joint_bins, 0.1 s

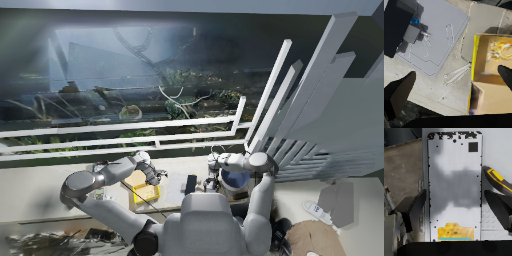R joints 27 71 -104 80 7 30 -52, 360 -88 14, -32 3 -95, 11 99 -1, 78. L joints 115 32 -56 -111 0 -25 43, 365 255 169, 0 -23 -97, -46 87 -20, 100. Camera -83 39 1470, 56 2 -83, 4 -100 1

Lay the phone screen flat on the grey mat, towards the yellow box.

128 128 128 128 128 128 128 206 128 128 128 128 128 128 128 255
